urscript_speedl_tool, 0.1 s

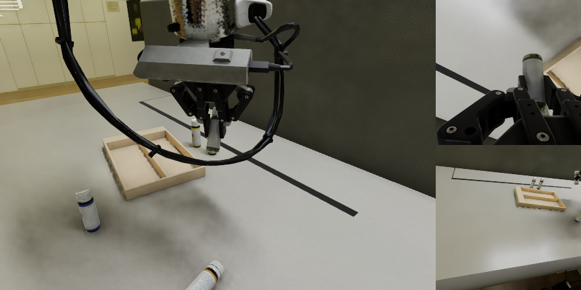R -7 184 434, 5 96 27, -96 -2 28, 24. Camera 334, -1 44 90, 100 1 0

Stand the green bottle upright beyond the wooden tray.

speedl(in_tool([-0.067, -0.112, 0.026, 0.09, -0.46, 0.19]), a=5)
rq_move(254)
